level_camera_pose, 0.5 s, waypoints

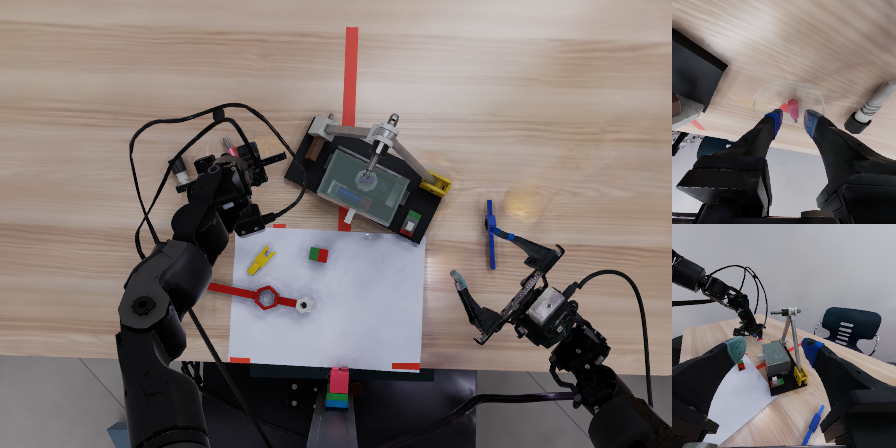R 183 1007 33, -73 -14 67, 67 0 74, 69. L -155 1187 182, -4 94 34, -95 7 -30, 27. Camera 1209, 0 100 7, 100 0 0
R546752258427486567567500574069 L461797295496594534405507470027

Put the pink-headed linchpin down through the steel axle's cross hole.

R546752258427485567567500574070 L461799296495594535405506471000
